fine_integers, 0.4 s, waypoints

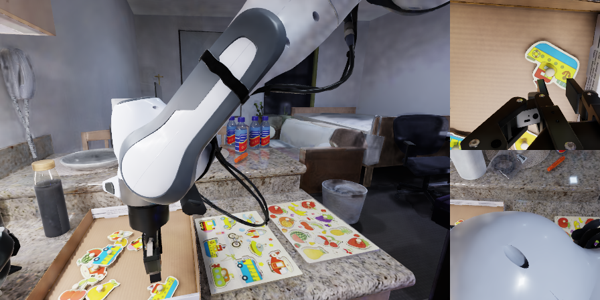R 414 383 61, 0 0 -100, -99 15 0, 26. Camera 10 421 413, 87 -43 -25, -44 -90 0
41382,38324,6056,20455,-23835,46,2628

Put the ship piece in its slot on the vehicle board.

41669,37841,2060,20385,-23837,57,2658
